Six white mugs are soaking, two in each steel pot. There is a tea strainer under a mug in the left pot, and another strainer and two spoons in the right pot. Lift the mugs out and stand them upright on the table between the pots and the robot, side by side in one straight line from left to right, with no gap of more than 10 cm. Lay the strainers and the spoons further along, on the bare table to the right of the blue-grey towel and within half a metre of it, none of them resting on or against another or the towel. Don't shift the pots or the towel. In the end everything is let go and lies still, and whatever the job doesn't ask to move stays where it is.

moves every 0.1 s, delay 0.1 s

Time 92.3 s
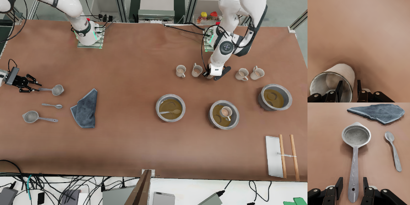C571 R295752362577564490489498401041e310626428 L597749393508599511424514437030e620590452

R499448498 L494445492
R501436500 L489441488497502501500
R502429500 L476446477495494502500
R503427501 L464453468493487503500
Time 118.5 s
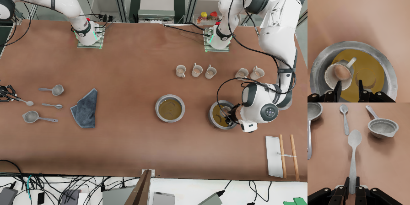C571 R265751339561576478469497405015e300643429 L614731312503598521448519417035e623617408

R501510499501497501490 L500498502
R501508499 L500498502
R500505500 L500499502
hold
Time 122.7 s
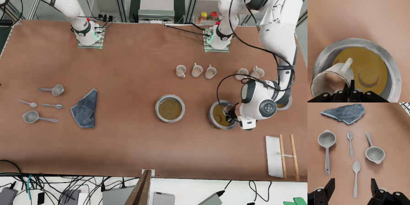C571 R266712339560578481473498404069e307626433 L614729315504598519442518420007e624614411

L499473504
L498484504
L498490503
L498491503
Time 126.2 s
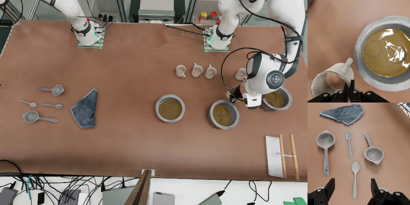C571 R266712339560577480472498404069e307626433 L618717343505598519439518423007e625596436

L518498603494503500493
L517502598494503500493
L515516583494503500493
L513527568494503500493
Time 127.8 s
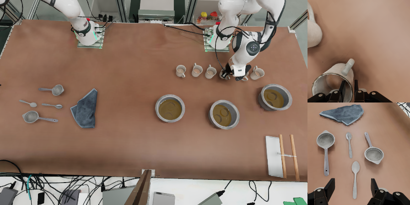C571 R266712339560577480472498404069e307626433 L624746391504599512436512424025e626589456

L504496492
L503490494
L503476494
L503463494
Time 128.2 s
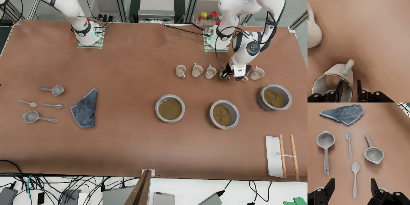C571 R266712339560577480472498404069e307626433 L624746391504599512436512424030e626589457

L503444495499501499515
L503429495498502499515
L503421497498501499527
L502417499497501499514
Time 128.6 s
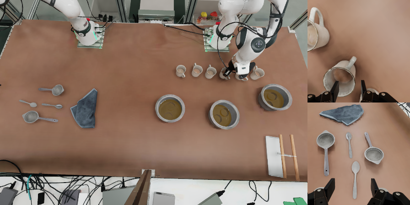C571 R266712339560577480472498404069e307626433 L625734391505599514436514424045e627588468

L501426500497501500521
L500435500498501500509
L500451499498501500512
L500463498
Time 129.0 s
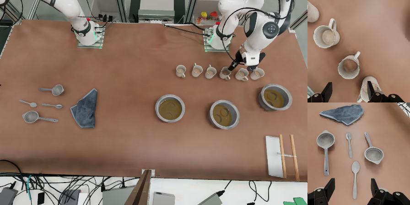C571 R266712339560577480472498404069e307626433 L625714391505599512436513424067e627590487

L500476497
L500485497
L500490497
L500491497
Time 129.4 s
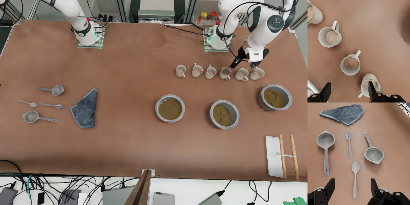C571 R266712339560577480472498404069e307626433 L625709391505599511436512424071e627591492

L500491497
L500491497
L500492497
L500494498
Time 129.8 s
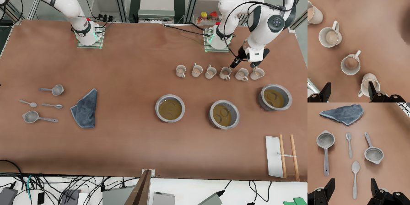C571 R266712339560577480472498404069e307626433 L625708391505599511435512425071e627591492

L500496499
hold
hold
hold
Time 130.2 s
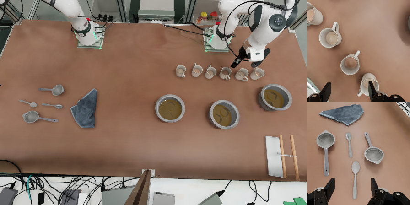C571 R266712339560577480472498404069e307626433 L625707390505599511435512425071e627591492

hold
hold
hold
hold
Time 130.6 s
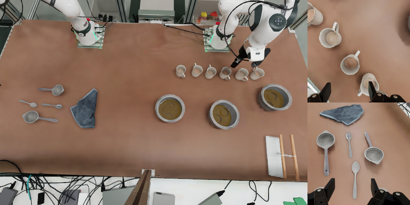C571 R266712339560577480472498404069e307626433 L625707390505599511435512425071e627591492

hold
hold
hold
hold
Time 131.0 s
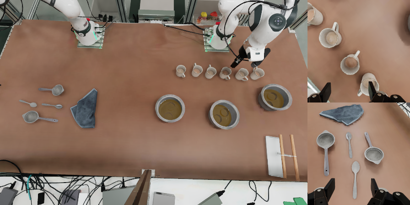C571 R266713339560577480472498404069e307626433 L625707390505599511435512425071e627591492

hold
hold
hold
hold
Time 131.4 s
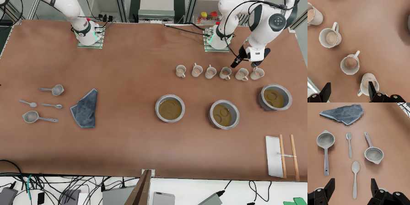C571 R266713339560577480472498404069e307626433 L625707390505599511435512425071e627591492

done
